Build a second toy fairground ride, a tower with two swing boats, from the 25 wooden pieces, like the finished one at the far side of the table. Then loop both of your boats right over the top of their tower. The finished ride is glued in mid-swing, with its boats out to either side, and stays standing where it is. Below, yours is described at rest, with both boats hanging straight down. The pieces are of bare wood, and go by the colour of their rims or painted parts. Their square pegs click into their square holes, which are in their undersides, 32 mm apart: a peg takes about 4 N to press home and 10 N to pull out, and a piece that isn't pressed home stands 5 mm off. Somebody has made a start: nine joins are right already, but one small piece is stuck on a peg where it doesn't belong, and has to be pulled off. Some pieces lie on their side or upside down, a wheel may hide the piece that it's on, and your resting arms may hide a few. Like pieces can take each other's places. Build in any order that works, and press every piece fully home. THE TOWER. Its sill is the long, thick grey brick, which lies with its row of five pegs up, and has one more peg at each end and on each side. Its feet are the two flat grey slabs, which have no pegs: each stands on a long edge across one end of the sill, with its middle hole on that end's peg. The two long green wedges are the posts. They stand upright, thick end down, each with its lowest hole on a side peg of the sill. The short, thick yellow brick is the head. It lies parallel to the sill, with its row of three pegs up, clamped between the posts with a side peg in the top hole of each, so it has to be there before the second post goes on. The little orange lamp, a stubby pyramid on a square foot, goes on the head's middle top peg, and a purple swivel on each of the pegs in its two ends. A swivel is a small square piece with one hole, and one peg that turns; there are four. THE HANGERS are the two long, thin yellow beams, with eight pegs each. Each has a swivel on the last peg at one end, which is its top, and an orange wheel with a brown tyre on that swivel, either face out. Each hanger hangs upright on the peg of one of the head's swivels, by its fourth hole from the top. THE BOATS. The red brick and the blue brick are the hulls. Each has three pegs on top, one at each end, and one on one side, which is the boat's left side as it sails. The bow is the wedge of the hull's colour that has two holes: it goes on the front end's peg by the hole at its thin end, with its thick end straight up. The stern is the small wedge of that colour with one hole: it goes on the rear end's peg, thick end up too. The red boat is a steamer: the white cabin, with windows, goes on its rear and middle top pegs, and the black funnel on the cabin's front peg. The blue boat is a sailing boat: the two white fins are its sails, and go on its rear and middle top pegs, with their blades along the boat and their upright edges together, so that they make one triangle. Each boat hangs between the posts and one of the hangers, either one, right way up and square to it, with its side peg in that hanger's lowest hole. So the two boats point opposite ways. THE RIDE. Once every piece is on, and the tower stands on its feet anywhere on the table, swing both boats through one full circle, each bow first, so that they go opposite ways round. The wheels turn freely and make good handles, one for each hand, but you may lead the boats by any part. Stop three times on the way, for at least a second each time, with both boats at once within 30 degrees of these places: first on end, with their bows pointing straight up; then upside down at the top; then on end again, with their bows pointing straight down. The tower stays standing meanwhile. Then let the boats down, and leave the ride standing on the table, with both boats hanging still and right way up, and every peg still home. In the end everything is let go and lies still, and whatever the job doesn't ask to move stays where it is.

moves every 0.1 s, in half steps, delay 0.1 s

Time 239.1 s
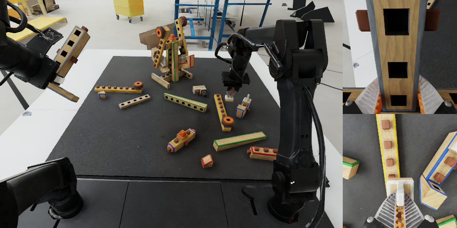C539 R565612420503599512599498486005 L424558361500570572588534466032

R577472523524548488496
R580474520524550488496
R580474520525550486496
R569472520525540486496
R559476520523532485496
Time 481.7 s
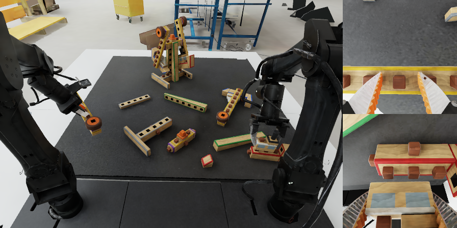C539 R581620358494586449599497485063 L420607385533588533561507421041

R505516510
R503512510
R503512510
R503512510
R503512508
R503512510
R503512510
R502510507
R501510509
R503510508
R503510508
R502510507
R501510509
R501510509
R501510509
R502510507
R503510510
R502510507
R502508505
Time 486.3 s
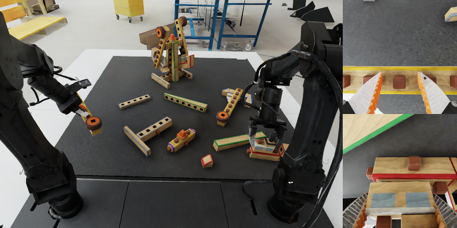C539 R581625360495587450599497485063 L420607385533588533561507421041

R503530527512502496490
R503530527511502498490
R502532529511502498490
R503536531514502497490
R502538535516502498490
R501540537518502498490
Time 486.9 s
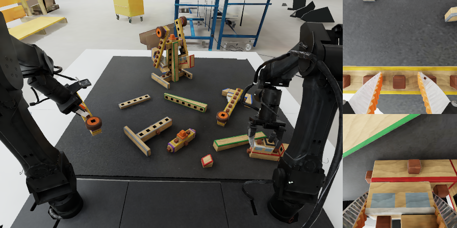C539 R581626360495587451599496483063 L420607385533588533561507421041

R501540537517500500490
R501540537517500500490
R501540537517500500490
R501540537517500500490
R501540537517500500490
R502540535517498500490
R502540535517498500490
R502540535517498500490
R502540535517500500490
R503526527513500501490
R502512518508500501490
R500498511504500500490
R497484501500500500490
R499486504
R500486504
R500486504
R500486504
R499486504
R499486504
R500486504
R500486504
R500486504
R499486504
R500486504
R500488504
R500488504
R499488504
R500488504
R500486504
R500486504
R500488504
R500488504
R500488504
R500486504
R499486504
R499488504
R499488502
R499488502
R499486502
R499484502
R500484500
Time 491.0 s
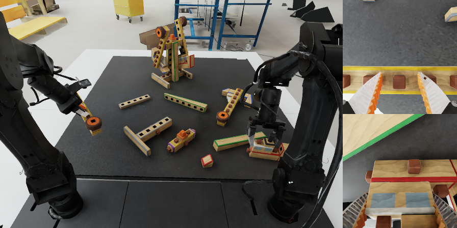C539 R581626361495587451598496482063 L420607385533589533561507421041

R501482498
R499484497
R499482497
R499484497
R499484497
R500484496
R500484496
R500484496
R500484496
R500484496
R500484496
R498484495
R498488493
R497492490
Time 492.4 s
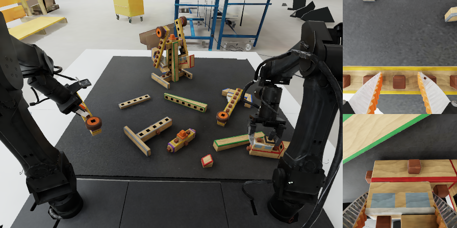C539 R581624362495588453598496482063 L420607385533589533561507421041

R497494490
R498494493
R498494493
R498496493
R499496491
R499496491
R497496490
R497496490
R497496490
R499496491
R499496491
R498496493
R498498493
R498498493
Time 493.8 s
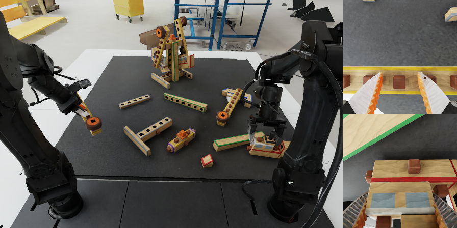C539 R581624362495588453598496482063 L420607385533589533561507421041

R498504493
R498510493
R498516493
R498518493
R498518493
R498518493
R498518493
R498518493
R498518493
R500514496
R499512497
R499510497
R499510497
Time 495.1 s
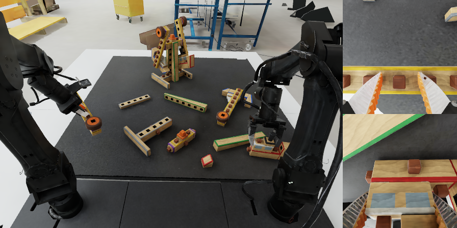C539 R581625361495588453598496482063 L420607385533589533561507421041

R499508497
R500508496
R500508496
R500508496
R499508497
R499508497
R499508497
R499506497
R499506497
R499506497
R499506497
R499504497
R499504497
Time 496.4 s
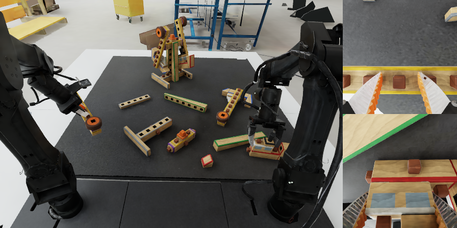C539 R581626361495588452598496482063 L420607385533589533561507421041

hold
hold
hold
R501502498500500500518 L512524513496514494500
R501502498500500500518 L526548527492528486500
R501502498500500500513 L525548529492528486500
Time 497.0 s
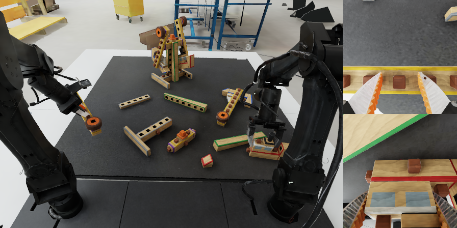C539 R581626361495587452598496482073 L420608386534589532559506420041

L527560525497524486500
L523562519502520490500
L521578523504518491500
L517566517504516491500
R502486511 L515542510503510493500
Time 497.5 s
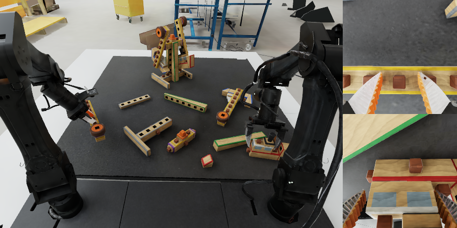C539 R581626361494587452598496482080 L423620389542588522550498413041

R505468521 L511518504505508493500
R505452532 L513512501504506495500
R505436536 L511514498502504494500
R504422529504498500500 L512514496500504494500
R500414522507498498500 L513514494500504494500
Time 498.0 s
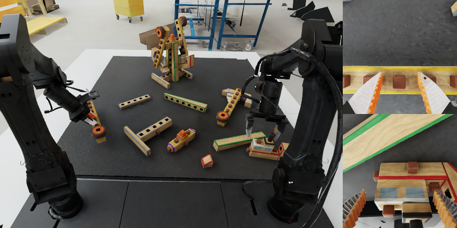C539 R582621367495589456598497482080 L423622391543588523548500412041

R499416515511498498500 L513514494498504493500
R496412516520496497500 L513514494498504493500
R495416513527496496500 L513514494498504493500
R493424512527494496500 L513514494498504495500
R494440510523496496500 L513514494498504495500
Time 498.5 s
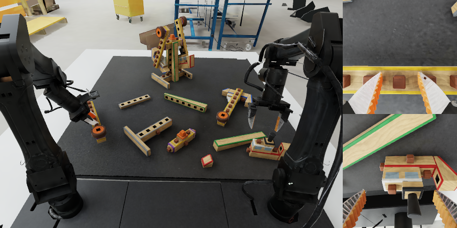C539 R582610370496593464598497482080 L423622391543587523547500412041

R495452507519496496500 L511514494498502495500
R496458505518496498500 L511514494
R496458505518496498500 L509514493
R494458504520496497500 L509514493
R494460504520494497500 L509514493
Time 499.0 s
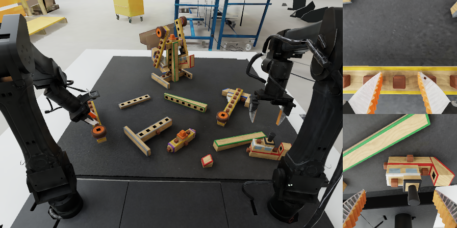C539 R582605371498596473598497483080 L423622391543587523547500412041

R493462506520494497500 L509514493
R496468509518496498500 L509514493
R496476509513496499500 L508512495
R499482508511496498500 L505508498
R499482508511496498500 L503502499
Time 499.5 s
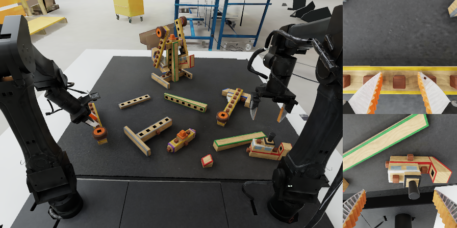C539 R581601371499597478599497484080 L424624390545587522547498412041

R499482508511496498500 L502502501
R498482510511496498500
R498482510511496498500
R498482510511496498500
R498482510511496498500
R498482510511496498500
R498484510511498500500
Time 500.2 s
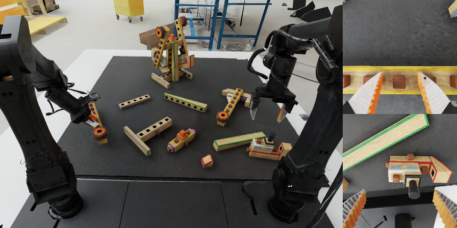C539 R581601371499598478599497484080 L424624390545587522547498412041

R499488508509498499500
R501494509
R501498509
R501498509
R501498509
R501498509
R501498509
R501498509
R501498509
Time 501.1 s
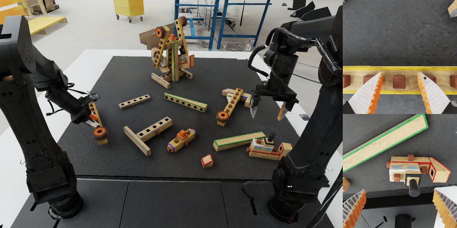C539 R580599371500598481599497484080 L424624390545586522546498411041

R500498506
R500498504
R500498504
R501498503
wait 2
L500510500
L502520501
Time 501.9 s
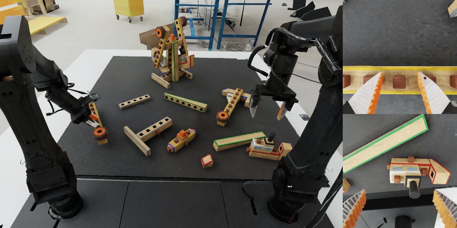C539 R580599371500598482599497484080 L424624390545586522546498411041

L502526501499500497500
L499520502
L498514506
L498512506
L497514503
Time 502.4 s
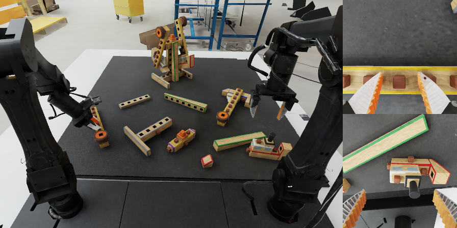C539 R580599371500598482599498485080 L425629390546586521546496411041

L497512503
L497510503
L497510503
L497508503
L497506501
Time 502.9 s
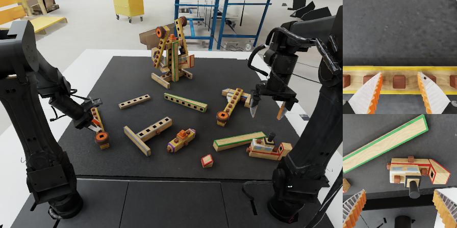C539 R580599371500598482599498485080 L425631390546586521546497411041

L498504499
L498504499
L498504499
hold
L498504499
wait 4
R510498495499516504484 L498502499500500500485
R519494490500532506484 L498502499500500500485
R525492486499546508491 L499500497500500500490
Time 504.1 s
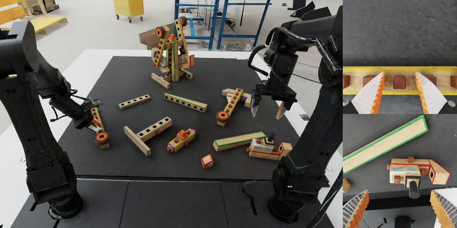C539 R581599372500598483599498483069 L425631391546586522546498411032

R524490481498556510500 L498500495
R517492479496558511500 L498500495
R500500500500500500500 L500500500
R500500500500500500500
R496502500
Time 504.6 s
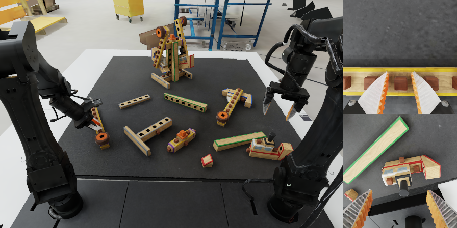C539 R587597371495599486592500462064 L425631391547586522546498411027

hold
hold
hold
hold
hold
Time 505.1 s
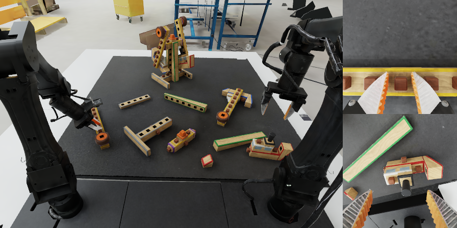C539 R587597371495599486593500464064 L425631391547586522546498411027

hold
hold
hold
hold
hold
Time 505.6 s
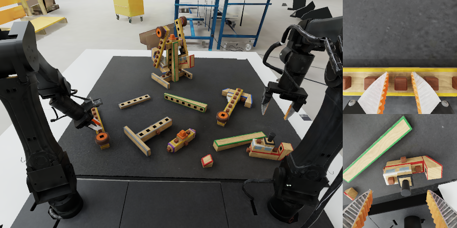C539 R587597371495599486593500463064 L425631391547586522546498411027

hold
hold
R505492487501516503500 L489478496
R512482475505532504500 L478458490
R513476466506540507500 L489434502499504508500
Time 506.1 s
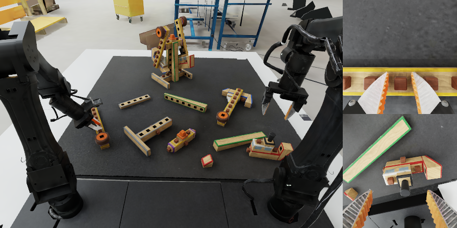C539 R588597371495599487592500461064 L425631391547586521546497411027

R502478462505540508500 L501412513501508515500
R492484460500538511500 L510396525505512521500
R485496466496526511500 L511412517504510517500
R486498465495526513500 L521420512502506518500
R485496462495528513500 L528426506499504519500
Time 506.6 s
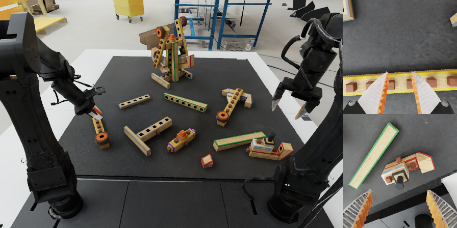C539 R592592367492600496582504442064 L427620395542589518539501408027

R487494456495534513500 L539414515501506524500
R485494462495526513500 L526418516507502520500
R484498464492528514500 L523416513509500521500
R483502466492528516500 L523416507507498520500
R485504462492532516500 L534406511508500523500
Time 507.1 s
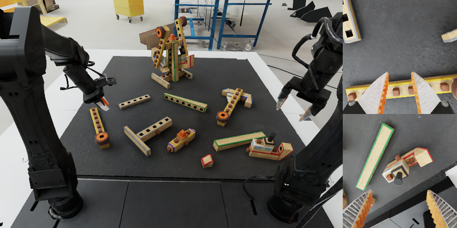C539 R594590364489599500571508430064 L436610399533593515532504405027

R483504466492526514500 L527416508511500517500
R484506470494528517500 L527416502511498515500
R484510475491530518500 L527416496511498517500
R487516473490532520500 L541406499514500518500
R484514479492526516500 L532414500514498514500
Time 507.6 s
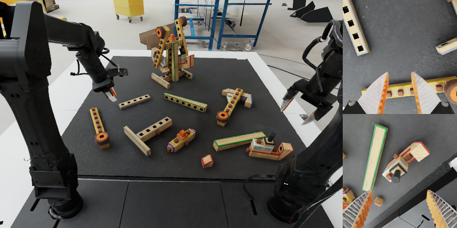C539 R595590361485599502557511419064 L446600401525596515526509404027

R486518482492526516500 L533420493515496512500
R489520485493528519500 L536426490513494511500
R494526487493532519500 L554422489512498513500
R492522493494526517500 L540426492513498509500
R494528498494526517500 L538434489512496507500
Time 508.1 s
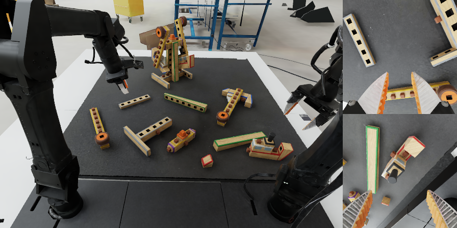C539 R597592358479598503543511410064 L459591400519597518520514403027

R497536501491528518500 L541448483510494508500
R502546501490532522500 L558446482510494508500
R497540501491524518500 L547450488511496504500
R499540504491524518500 L544464487507492503500
R499542504491526518500 L543480484503492503500
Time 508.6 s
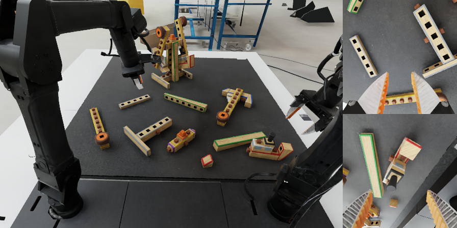C539 R599597358474596503528511405064 L473584397517597519516517403027

R501550503488532521500 L558484482502494505500
R497544501490526520500 L549486489503494503500
R497544501490526520500 L546494488501492503500
R496548499490526522500 L543498484501490503500
R497556497487530523500 L558502477499494502500
